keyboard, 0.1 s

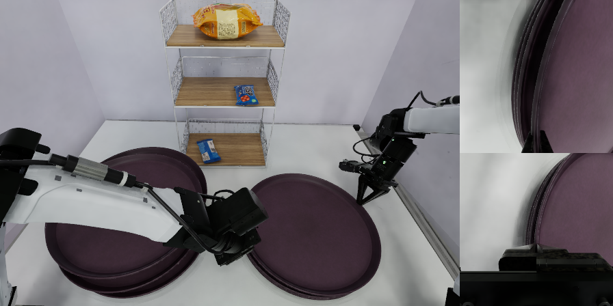R 376 531 403, -40 85 -33, -81 -50 -30, 3. L 48 529 274, 42 85 33, 81 -51 28, 6. Camera 589, 1 66 75, 100 -1 0

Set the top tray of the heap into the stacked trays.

R> x3 L> x6
